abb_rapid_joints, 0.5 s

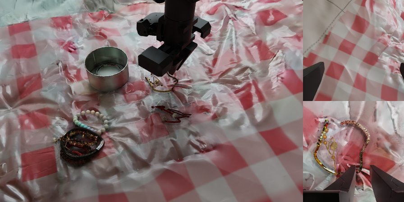R joints 0 129 105 -65 0 -11, 434 -313 34, 0 0 -100, 18 -98 0, 16. L joints -1 70 75 -44 -1 -1, 353 309 293, 78 1 -63, 1 -100 0, 86. Camera 125 16 465, 48 -41 -78, -64 -76 0
T_ROB_R: MoveAbsJ [-0.4,128.8,104.7,-65.4,-0.3,-11.1], vmax, fine, tool0;
T_ROB_R: g_MoveTo 16.1;
T_ROB_L: MoveAbsJ [-0.8,69.6,74.8,-44.2,-1.1,-0.6], vmax, fine, tool0;
T_ROB_L: g_MoveTo 86.0;

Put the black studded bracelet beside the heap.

T_ROB_R: MoveAbsJ [0.7,129.1,106.7,-67.0,-0.3,-10.6], vmax, fine, tool0;
T_ROB_R: g_MoveTo 16.5;
